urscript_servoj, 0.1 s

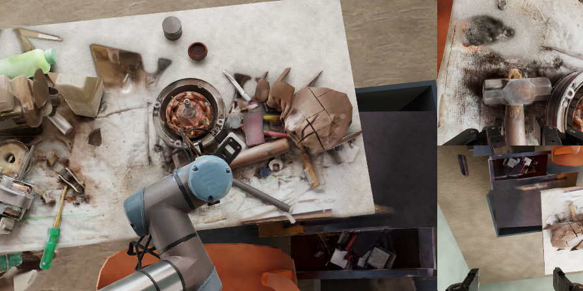R joints 44 -126 110 -94 -70 -41, 375 -504 433, 48 -1 -88, 1 100 0, 88. L joints 30 -67 105 -130 -78 11, 458 33 68, 19 8 -98, 92 34 21, 41. Camera 274 -12 1276, 20 1 -98, 5 -100 0
servoj([0.7749, -2.2056, 1.9174, -1.6436, -1.2271, -0.7137]) # right
rq_move(0) # right
servoj([0.5312, -1.1677, 1.8319, -2.2603, -1.3586, 0.1913]) # left
rq_move(135) # left

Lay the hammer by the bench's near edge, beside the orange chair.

servoj([0.5312, -1.1610, 1.8391, -2.2730, -1.3580, 0.1899]) # left
rq_move(134) # left
